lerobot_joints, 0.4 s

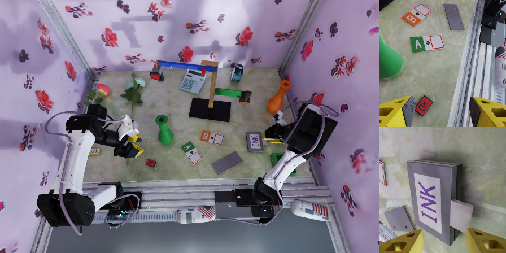R joints -36 109 70 -73 -32 -41, 256 -387 55, 5 61 -79, -1 -79 -61, 37. L joints -1 63 62 -85 50 68, 160 179 225, 5 -76 -65, -94 -25 22, 50. Camera -188 -22 942, 51 1 -86, -2 -100 -2
{"right_j1.pos": -35.7, "right_j2.pos": 109.1, "right_j3.pos": 69.9, "right_j4.pos": -72.8, "right_j5.pos": -31.6, "right_j6.pos": -40.9, "right_grip.pos": 39, "left_j1.pos": -0.6, "left_j2.pos": 62.6, "left_j3.pos": 62.1, "left_j4.pos": -85.4, "left_j5.pos": 50.1, "left_j6.pos": 68.0, "left_grip.pos": 54}

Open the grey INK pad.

{"right_j1.pos": -37.4, "right_j2.pos": 112.5, "right_j3.pos": 75.0, "right_j4.pos": -76.9, "right_j5.pos": -30.4, "right_j6.pos": -41.9, "right_grip.pos": 38, "left_j1.pos": -0.6, "left_j2.pos": 62.6, "left_j3.pos": 62.1, "left_j4.pos": -85.4, "left_j5.pos": 50.1, "left_j6.pos": 68.0, "left_grip.pos": 54}
